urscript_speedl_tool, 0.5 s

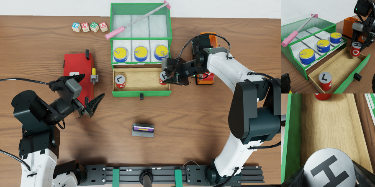R 120 697 310, -73 69 1, -1 -3 100, 44. L -143 549 208, 68 21 70, 72 0 -70, 94. Camera 785, 2 95 32, 100 -3 0

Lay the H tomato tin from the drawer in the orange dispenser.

speedl(in_tool([-0.052, 0.078, -0.081, -0.12, -0.10, 1.47]), a=5) # right
rq_move(255) # right
speedl(in_tool([0.000, 0.000, 0.000, 0.00, 0.00, 0.00]), a=5) # left
rq_move(1) # left
